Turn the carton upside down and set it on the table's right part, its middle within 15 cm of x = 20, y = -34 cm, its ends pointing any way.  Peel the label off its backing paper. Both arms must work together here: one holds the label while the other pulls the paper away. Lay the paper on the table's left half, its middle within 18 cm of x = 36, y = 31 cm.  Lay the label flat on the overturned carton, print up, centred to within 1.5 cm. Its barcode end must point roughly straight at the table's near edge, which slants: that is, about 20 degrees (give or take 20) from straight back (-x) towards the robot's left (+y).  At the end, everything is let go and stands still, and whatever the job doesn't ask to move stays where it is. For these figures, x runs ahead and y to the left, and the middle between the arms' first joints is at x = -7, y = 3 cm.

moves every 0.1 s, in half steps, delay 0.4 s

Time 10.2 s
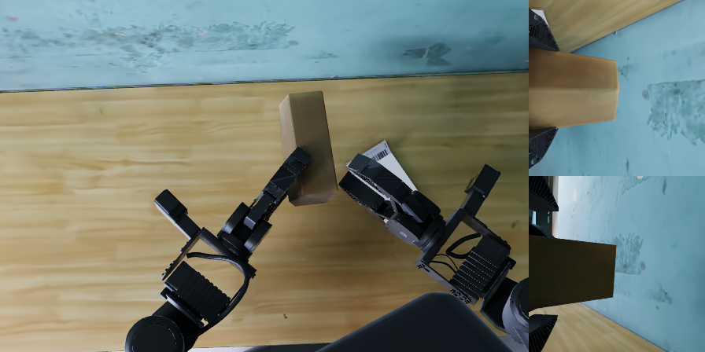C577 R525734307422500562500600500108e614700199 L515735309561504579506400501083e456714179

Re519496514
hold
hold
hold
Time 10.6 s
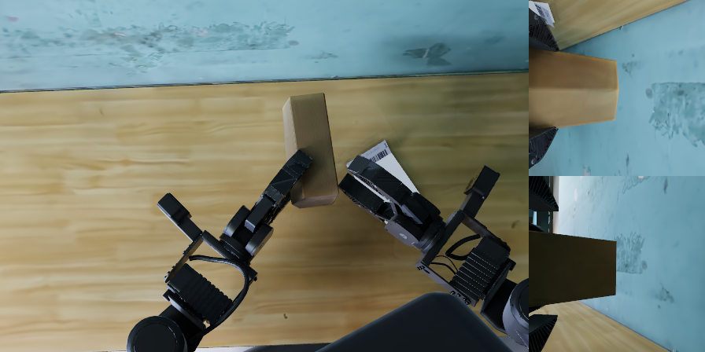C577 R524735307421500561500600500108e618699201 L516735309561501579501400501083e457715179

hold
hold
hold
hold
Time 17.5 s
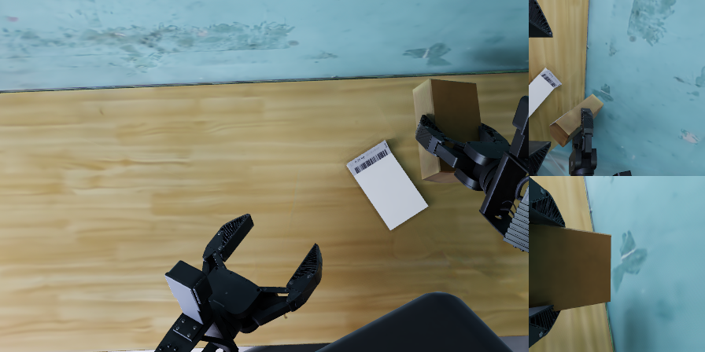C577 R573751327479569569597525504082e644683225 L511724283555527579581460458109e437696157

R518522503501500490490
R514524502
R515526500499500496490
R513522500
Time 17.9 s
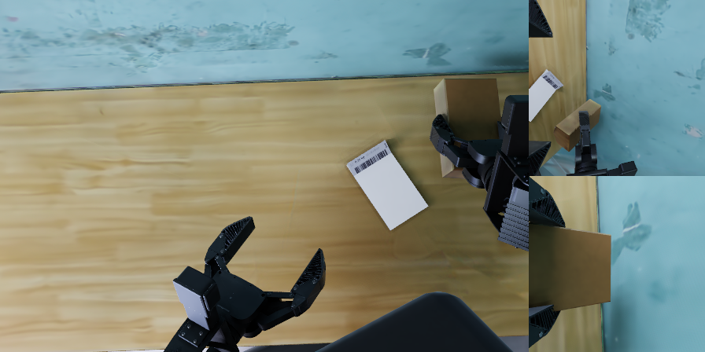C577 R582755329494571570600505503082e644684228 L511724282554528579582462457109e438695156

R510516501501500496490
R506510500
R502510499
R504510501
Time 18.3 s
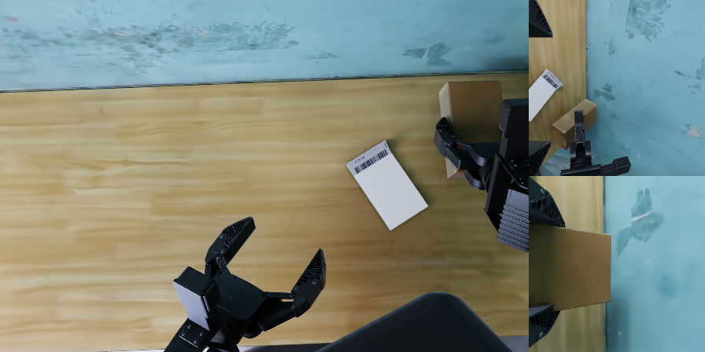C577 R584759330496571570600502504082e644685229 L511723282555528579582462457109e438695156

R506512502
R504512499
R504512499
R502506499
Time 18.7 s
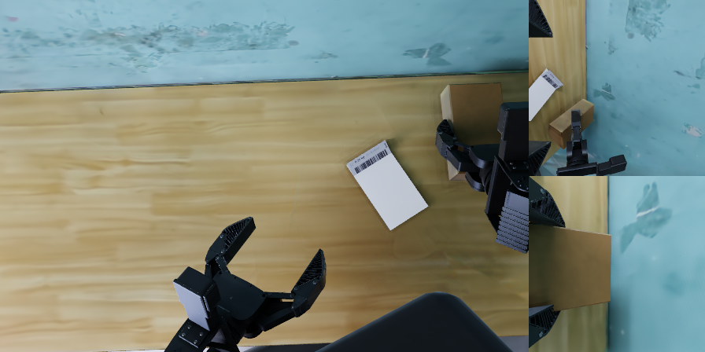C577 R585761330497571571600500504082e643685229 L511723282555528579582462457109e438695156

Re493508494
Re493508494
hold
R499496504
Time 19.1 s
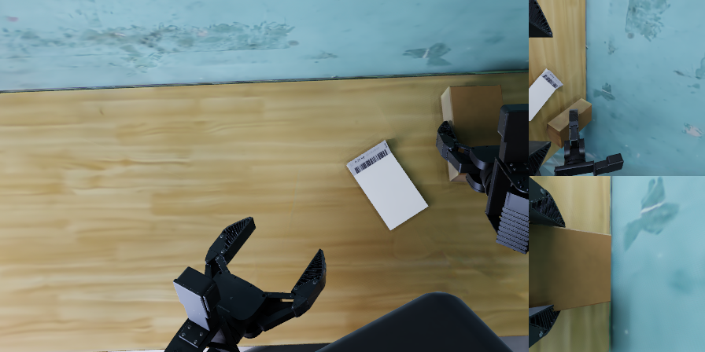C577 R586763330497571571600500504082e643686228 L511723282555528579582462457109e438695156

R499496504
hold
hold
hold
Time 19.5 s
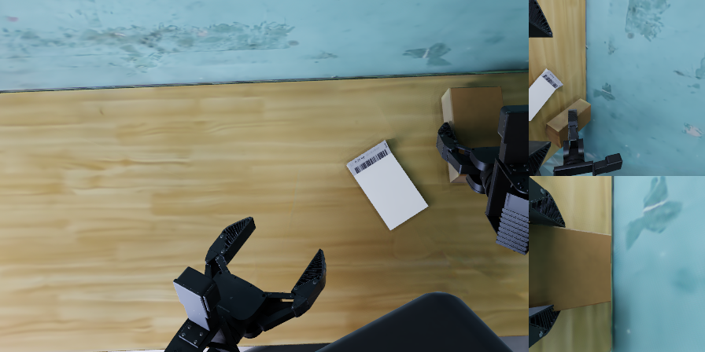C577 R586764329497571570600500504082e642686227 L511723282555528579582462457109e438695156

R500504500
R500506500
R501510498
R501512498
R501512498
R501512498
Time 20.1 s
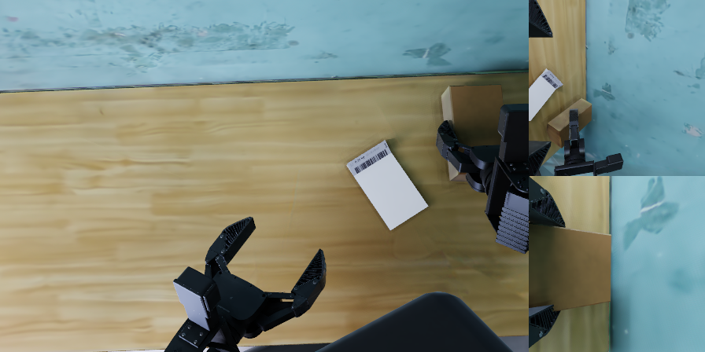C577 R586763330497571571600501504082e642687227 L511723282555528579582462457109e438695156

R501514496
R500500500500500500490
R500500500
hold
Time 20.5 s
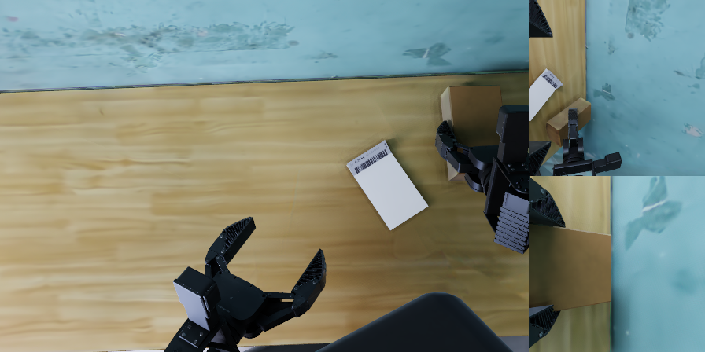C577 R586764331497570571600501504082e642687227 L511723282555528579582462457109e438695156

hold
hold
R501502498500500500519
R500502500500500500519
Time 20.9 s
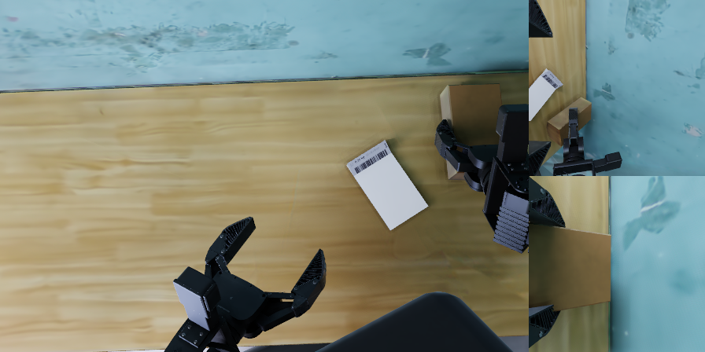C577 R586764331497570571600501504082e642687227 L511723282555528579582462457109e438695156

R501502498500500500516
R501502498500500500507
hold
hold
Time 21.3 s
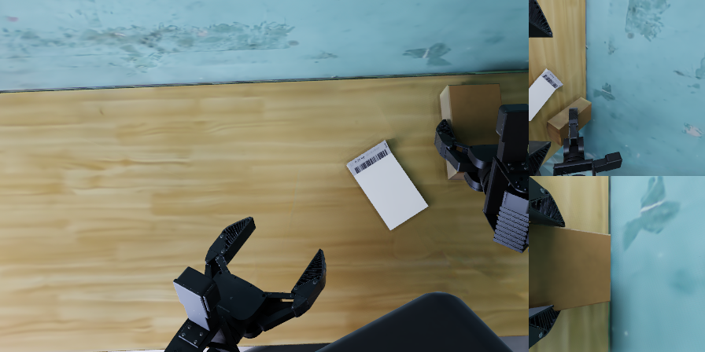C577 R586764331497570572600501504093e642687228 L511723282555528579582462457109e438695156

hold
hold
R501490496
R500480494
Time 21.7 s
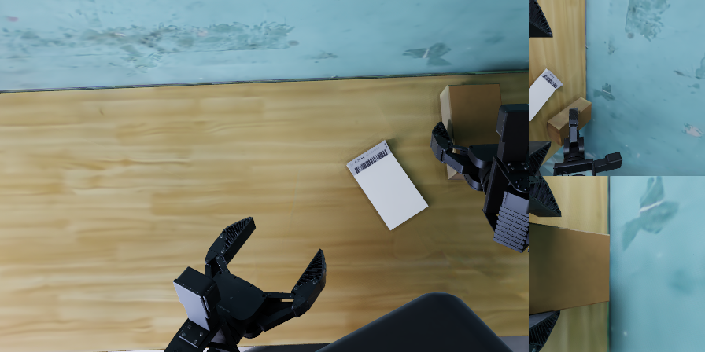C577 R586764331497570572600501504100e642687227 L511723282555528579582462457109e438695156

R499454489
R499436483500502500500
R491436481495506503500
R483442480490510505500
R472460488487516509500
R462476493485522510500e463554518
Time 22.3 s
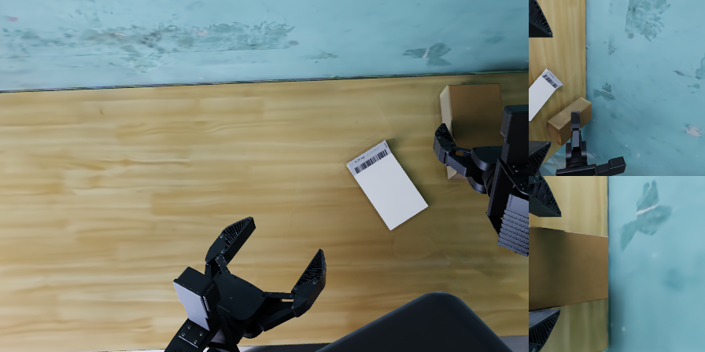C577 R586757328497570571600501503100e643685227 L511723282555528579582462457109e438695156

R454488495480526513500e448570527
R447492497479526515500
R450494500481526515500
R449496496479526515500
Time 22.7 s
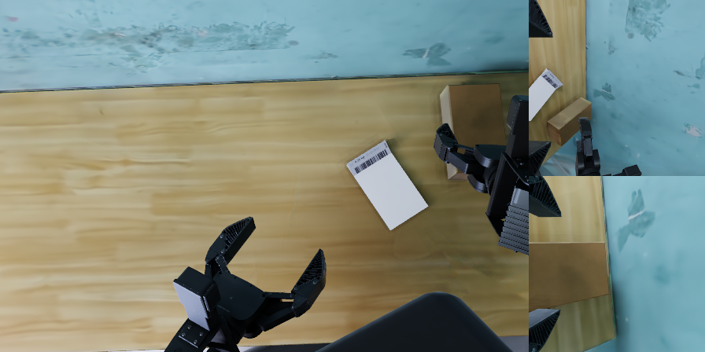C577 R583751323503578563599504490100e641688228 L511723282555528579582462457109e438695156

R451496496479526515500
R451496498479528515500
R451498496479528515500e574384697
R466502488475528507500e556370706
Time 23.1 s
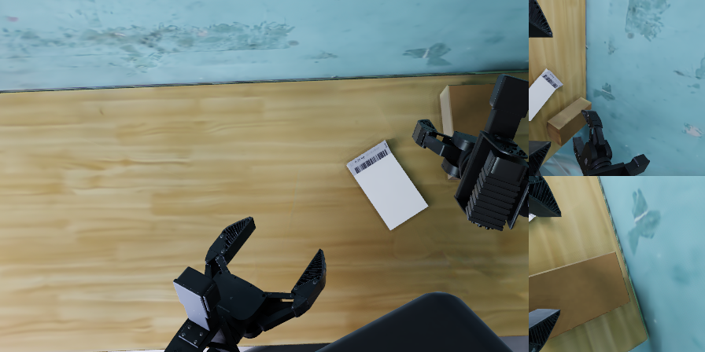C577 R574751320507588547595509469100e633697237 L511723282555528579582462457109e438695156

R472506483472530504500e513396670
R473502492474530505500e482432626
R465494500479526508500
R456494500480526511500
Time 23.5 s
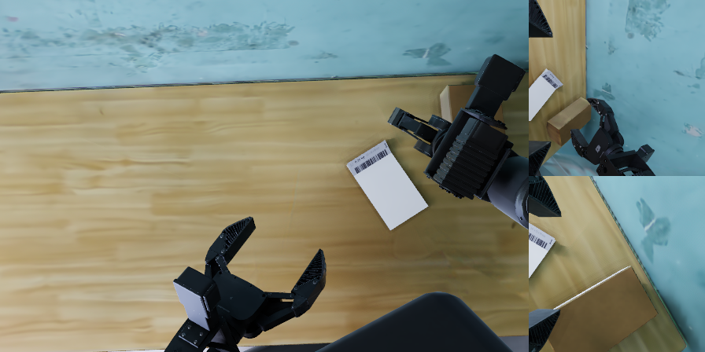C577 R562751318502595532586515451100e633693256 L511723282555528579582462457109e438695156

R456496495480526511500
R455496497480526511500
R455508497483524509500
R458520500488520507500
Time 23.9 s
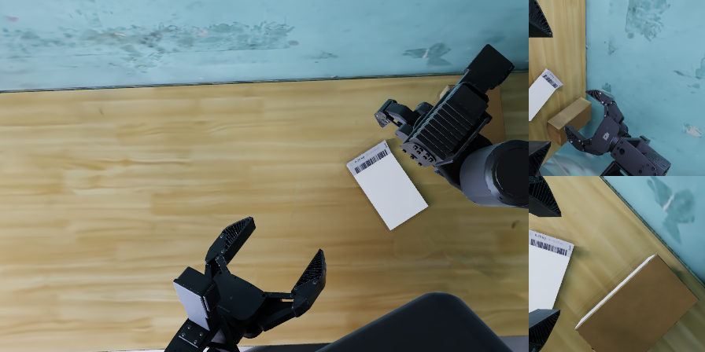C577 R556752315502599513572507431100e630683277 L511723282555528579582462457109e438695156

R474516497491512504500
R484518499496506499500e481494522
R486522504501504498500e480488525
R487520502501504498500
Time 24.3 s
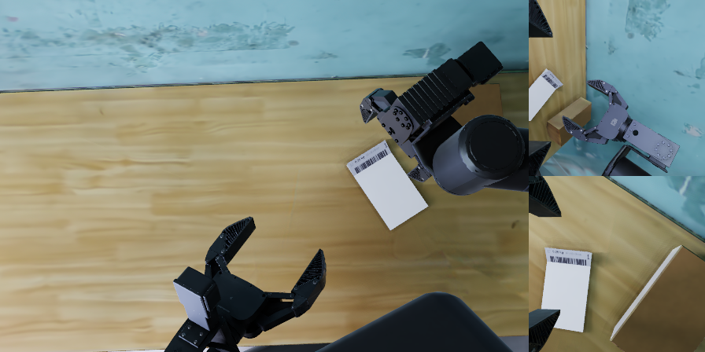C577 R548754314497600501559502419100e624684283 L511723282555528579582462457109e438695156

R489516503
R489514501
R493512502501502498500e488486519
R493510502e488480526
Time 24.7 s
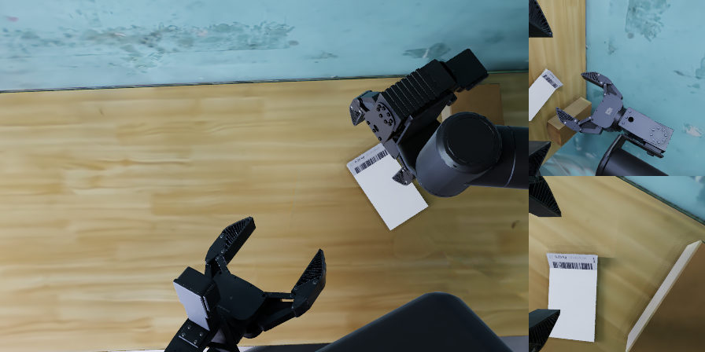C577 R545758314497600499555501417100e619685286 L511723282555528579582462457109e438695156

R498506508
R498508508503500497500
R498510501
R494504498e492488514
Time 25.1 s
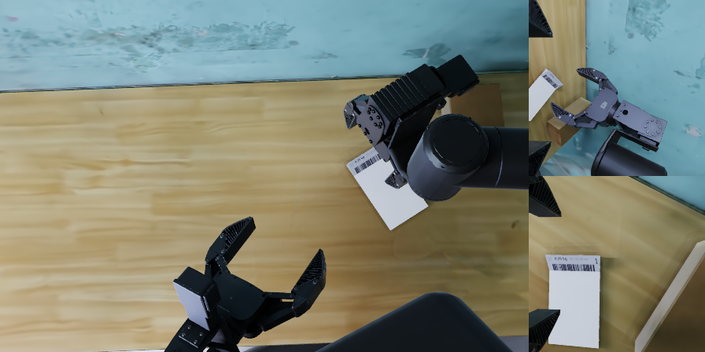C577 R544762314498600499554500416100e617685288 L511723282555528579582462457109e438695156

Re496484513
R500494506
hold
hold
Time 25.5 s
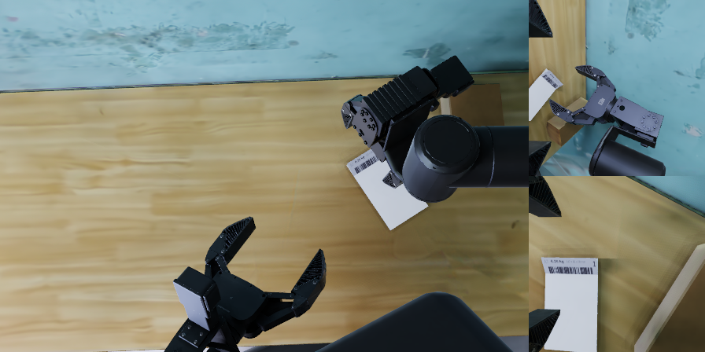C577 R543764314499600500554500416100e616683290 L511723282555528579582462457109e438695156

hold
R499504498500500500460
R499510496500502500460
R499510496500502500460
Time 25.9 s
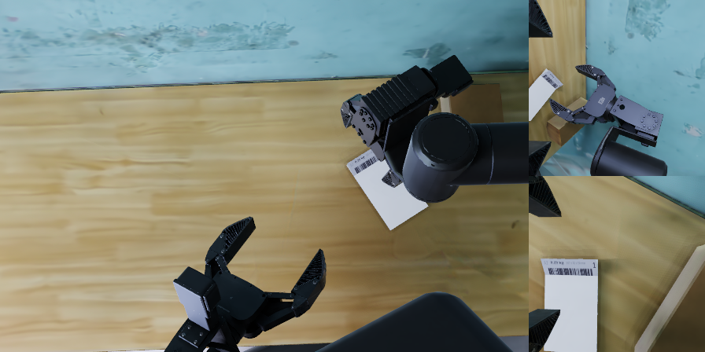C577 R543763315500600500554500416100e615682291 L511723282555528579582462457109e438695156

R499512496500502500470e495490509
R499512498500502500484e494486513
R502510501501500498492
R501506502
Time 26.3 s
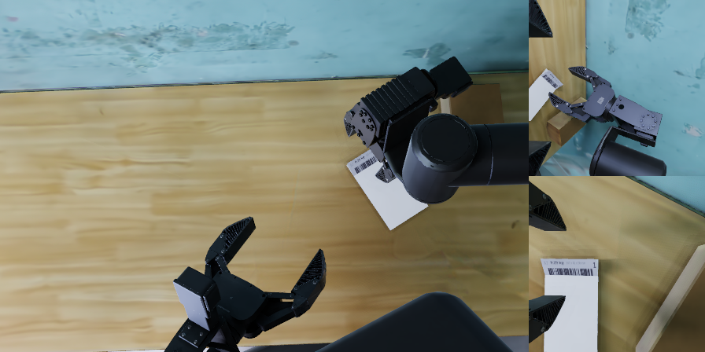C577 R543764315499600500553501415062e615682291 L511723282555528579582462457109e438695156

R500508500
R498510499
R498514499
R501510498e498492508
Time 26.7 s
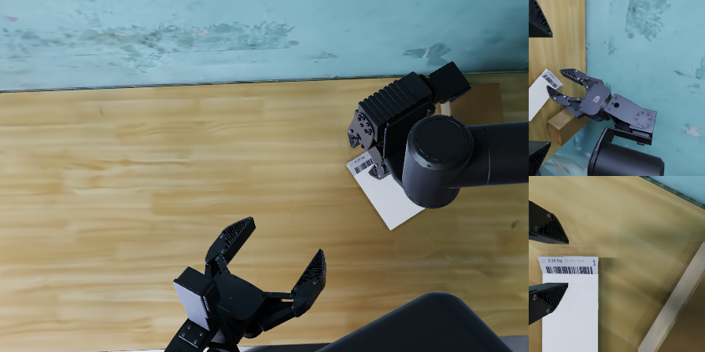C577 R543766314500600500553500415047e614681292 L511723282555528579582462457109e438695156

R501510498e498492508
R501508502
R502510501
R501510498
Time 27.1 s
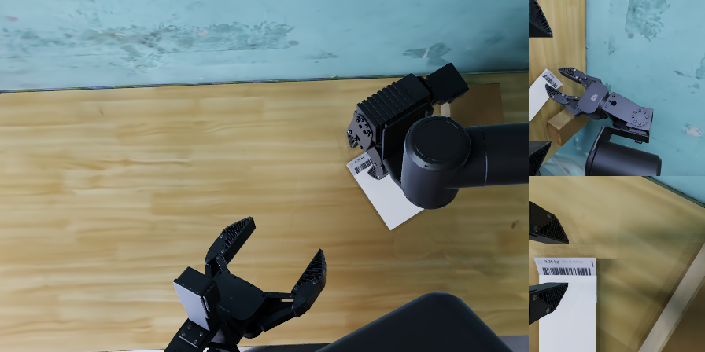C577 R543769314500600500553500415047e614681292 L511723282555528579582462457109e438695156

R499510498
R499510498
R499510498
R500500500
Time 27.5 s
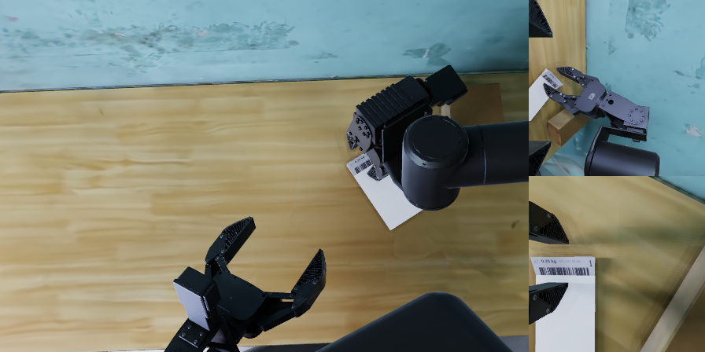C577 R543770314500600501553501415047e613681293 L511723282555528579582462457109e438695156

hold
hold
hold
R500498500500500500460 L500500500500500500460
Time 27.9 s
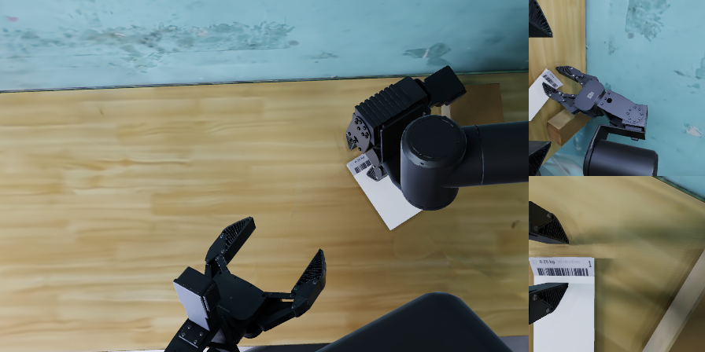C577 R543770314500600501553501415047e613681293 L511723282555528579582462457109e438695156

R500498500500500500460 L500500500500500500460
R499498504502500501462 L500500500500500500460
R504500495498500499480 L500500500500500500460
R506492493498500499483 L500500500500500500460
R506486495500500500485 L500500500500500500467
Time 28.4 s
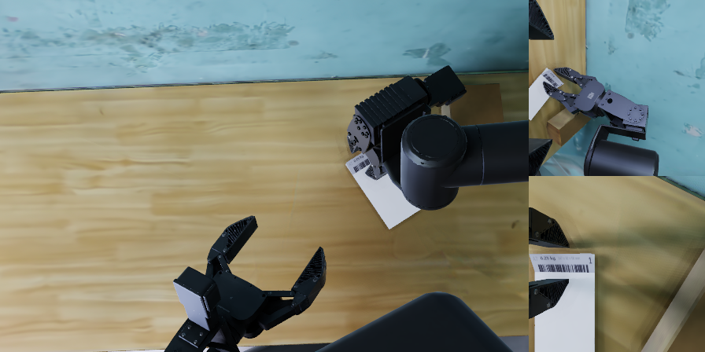C577 R542769315499600501553501415020e613681293 L511723282555528579582462457091e438695156

R504476495507498504494 L500500500500500500479
R502470494512496508500 L500500500500500500492
R504464487520492516500
R506462481527488521500
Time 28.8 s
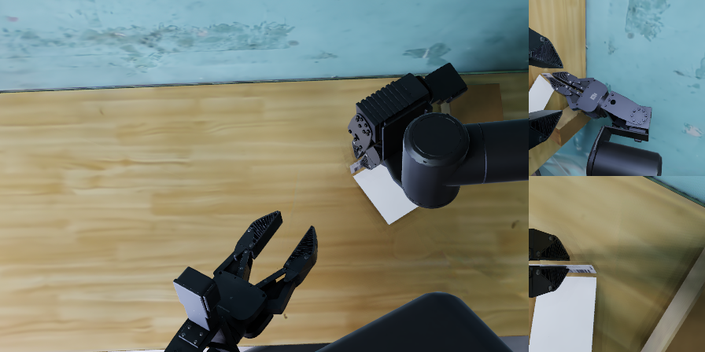C577 R543767314499600500553501415005e615680293 L511723282555528579582462457039e438695156

R509460476529488523500
R508460471527488522500
R510460472527488522500
R508460473527486522500
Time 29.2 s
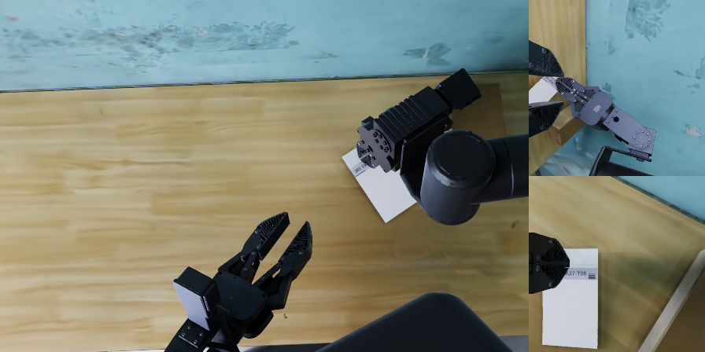C577 R543760314488598516556520420001e623676289 L511723282555528579582462457032e438695156

R511466470526486518500
R510468472527486516500
R507478477525482507500
R505484483524478497500
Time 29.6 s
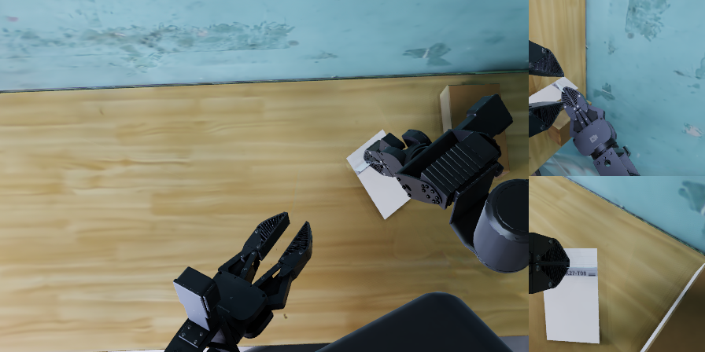C577 R543751310469589534557546432001e635670281 L511723282555528579582462457032e438695156

R499490489526476491500
R498494493526474489500
R500498494524474488500
R501496496526476489500
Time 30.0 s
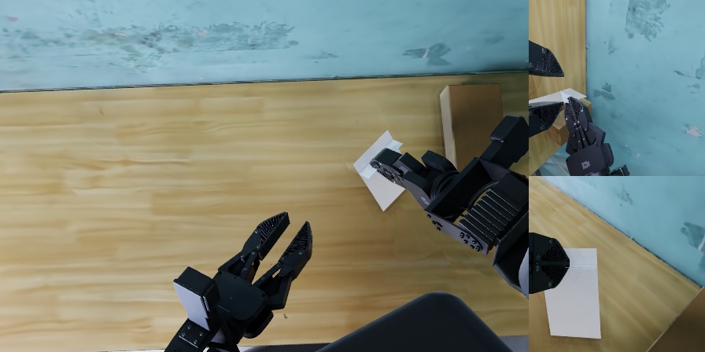C577 R543744308458578547562562452001e642664275 L511723282555528579582462457032e438695156

R501494498529476488500
R499496496527474487500
R499496498527474487500
R498492501529476488500
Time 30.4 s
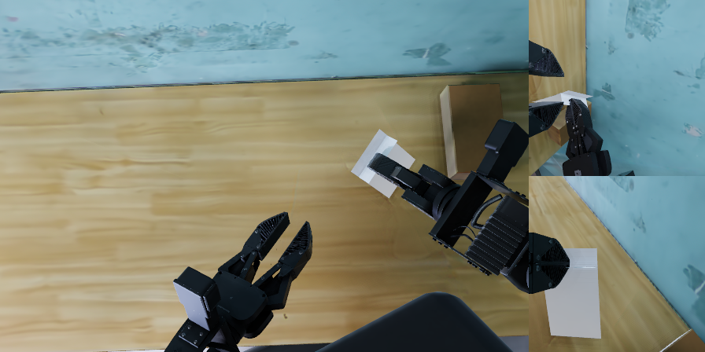C577 R541741307453570554573565478001e643664273 L511723282555528579582462457032e438695156

R498494499527476487500 L501500502
R498494499526474489500 L503500505
R499490502528474489500 L513500520
R499490504529476488500 L521500533
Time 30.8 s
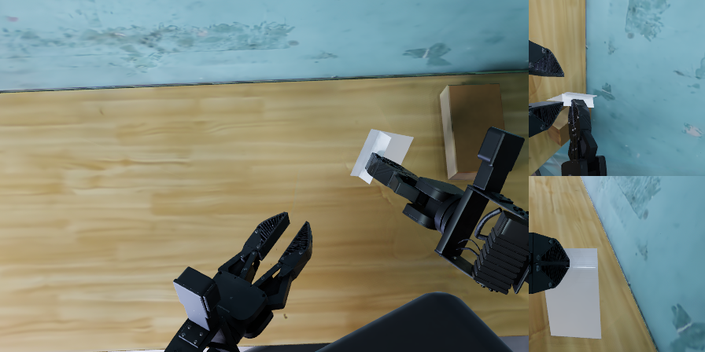C577 R540738307448563558579560505001e645662272 L511723282555528579582462457032e438696156

R497490503529476488500 L531496544
R495490503528474489500 L535496550
R497490503528476489500 L537496551
R499490504526480491500 L533496545
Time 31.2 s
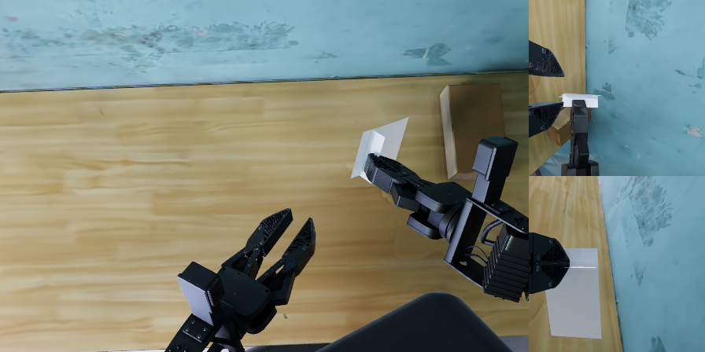C577 R539736307442555560580550532001e646660271 L514724285555528579582462457032e440699159

R499494502517484492500 L523496534
R499496502514488494500 L519498528
R497492503514488496500 L516500523
R497494503512490495500 L515500521
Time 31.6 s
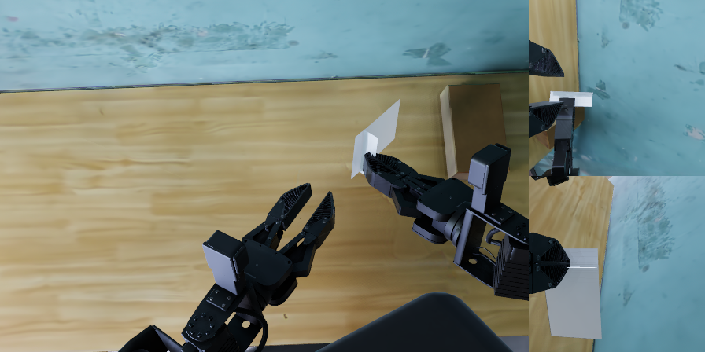C577 R537734307435548559576537554001e647657271 L521723294555528579582462457032e446707168

R500494506512492495500 L511500518
R498494506509494496500 L510500515e519510512
R499496504507496498500 L507500510e517508507
R499494504506496500500 L505498510
